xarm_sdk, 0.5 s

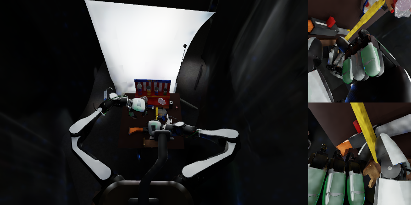R 355 -42 58, -12 2 -99, -5 -100 -2, 10, tips 48 89 64, 47 55 69, 21 76 6, 35 74 -11, 48 72 -25. L 427 79 107, -55 -13 -83, 22 -98 1, 27, tips 31 -97 73, 31 -43 75, 20 -73 13, 36 -71 1, 49 -73 -16. Camera -101 -20 1123, 54 0 -84, 0 -100 1
right.set_servo_cartesian([355.5, -41.9, 58.0, -179.1, 6.8, -3.0])
right.set_gripper_position(89)
right.move_thumb(47.6, 88.9, 64.4)
right.move_index(46.7, 54.6, 69.1)
right.move_middle(21.5, 76.0, 5.6)
right.move_ring(34.6, 73.5, -10.5)
right.move_little(48.1, 72.5, -25.0)
left.set_servo_cartesian([426.8, 78.9, 107.3, 179.1, 34.2, 12.0])
left.set_gripper_position(239)
left.move_thumb(31.0, -96.8, 72.8)
left.move_index(31.5, -43.1, 75.1)
left.move_middle(19.9, -73.0, 13.4)
left.move_ring(35.8, -71.5, 1.3)
left.move_little(48.9, -72.9, -15.8)

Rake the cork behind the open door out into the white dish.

right.set_servo_cartesian([343.2, -42.6, 63.0, -179.6, 6.9, -3.5])
right.set_gripper_position(0)
right.move_thumb(47.7, 89.0, 64.3)
right.move_index(46.7, 54.5, 69.2)
left.set_servo_cartesian([426.7, 79.0, 107.4, 179.1, 34.2, 11.9])
left.set_gripper_position(286)
left.move_thumb(31.0, -96.0, 72.6)
left.move_index(31.5, -43.8, 74.9)
